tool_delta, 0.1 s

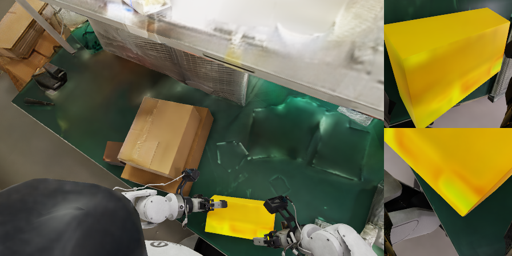R 26 926 25, -63 77 12, 76 58 28, 120. L -142 914 130, 68 71 15, 73 -67 -16, 120. Camera 1008, -22 88 42, 97 24 0

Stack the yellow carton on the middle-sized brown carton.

R499503518500500500500 L494497514501500499500
